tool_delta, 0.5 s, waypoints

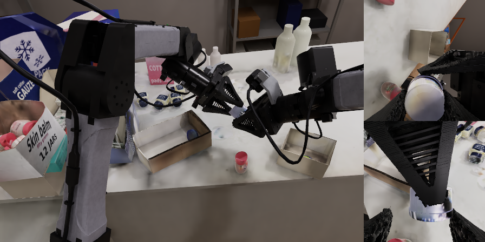R 109 427 441, -73 55 41, 57 17 80, 63. L 91 416 468, 79 53 -32, 49 -85 -20, 38. Camera 549, -6 69 72, 100 9 0

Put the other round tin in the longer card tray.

R507509505498500499499 L499500500500500499488
